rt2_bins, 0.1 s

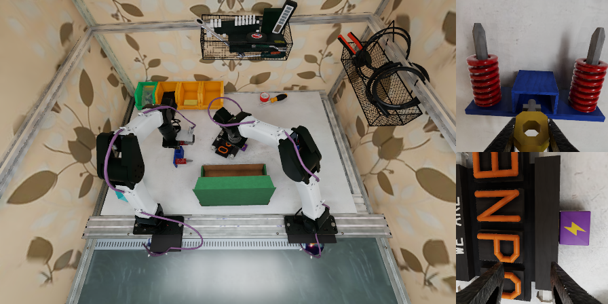R 368 -9 77, 34 1 -94, -47 -86 -18, 34. L 341 262 91, 4 -1 -100, -100 -5 -4, 23. Camera -114 -4 840, 49 3 -87, 0 -100 -4

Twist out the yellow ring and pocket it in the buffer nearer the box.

0 128 128 130 128 129 128 162 128 128 127 128 129 128 208
